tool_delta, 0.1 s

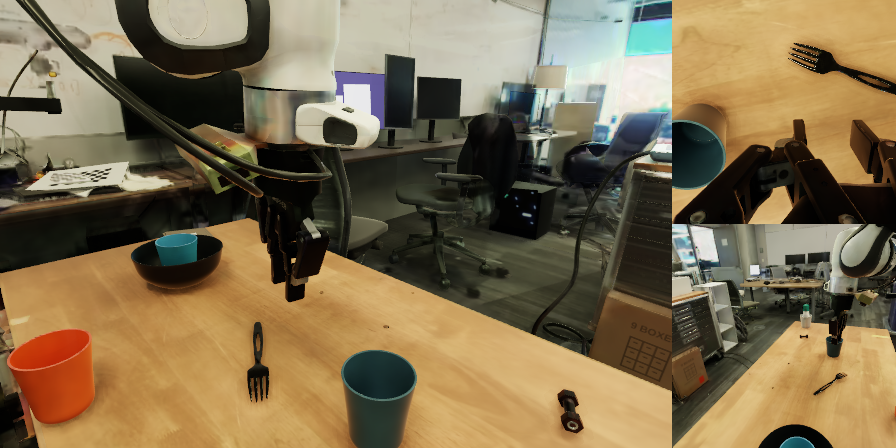R -56 204 411, -6 99 9, -52 -11 85, 35. Camera 351, 0 31 95, 100 -1 0

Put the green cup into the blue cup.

R469411505498500499499
